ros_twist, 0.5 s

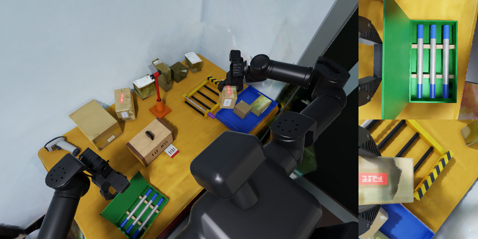R 394 -540 168, 23 -25 -94, -73 -68 0, 76. L 370 223 132, -7 -2 -100, -19 98 -1, 56. Camera 21 188 1002, 41 -38 -83, -68 -73 0

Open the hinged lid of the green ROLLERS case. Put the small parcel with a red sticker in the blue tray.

right_twist: {linear: {x: -0.052, y: -0.136, z: -0.007}, angular: {x: 0.00, y: -0.01, z: -0.63}}
right_gripper: {position: 0.038}
left_twist: {linear: {x: 0.001, y: -0.001, z: -0.001}, angular: {x: 0.00, y: 0.00, z: 0.00}}
left_gripper: {position: 0.049}
